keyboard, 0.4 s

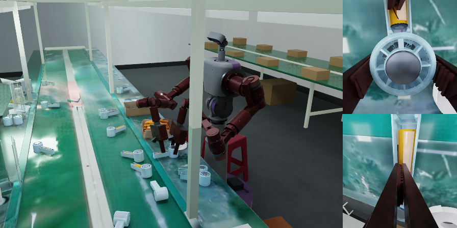R -48 808 1589, 21 95 -23, -36 30 88, 0. L 14 817 1614, -21 97 -7, -30 0 95, 57. Camera 857, 0 34 94, 100 0 0

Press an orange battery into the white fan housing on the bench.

R> f3 s1 L> x41
